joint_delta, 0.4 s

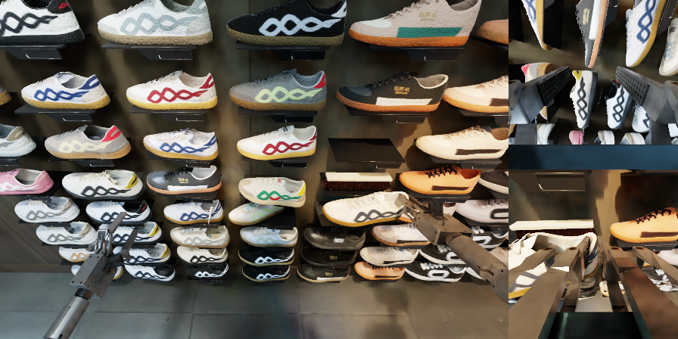R joints 91 -68 -74 -110 27 48 -5, 561 -473 243, 92 -6 -38, -7 -100 1, 13. L joints -65 -48 127 -99 112 48 -60, 515 393 177, 99 -12 -2, -4 -16 -99, 77. Torso joints 28. Base. Camera 51 -1 810, 75 0 -66, 0 -100 0

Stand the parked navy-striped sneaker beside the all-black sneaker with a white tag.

R455487445660485289486487 L500500500500500500500502 B500500500
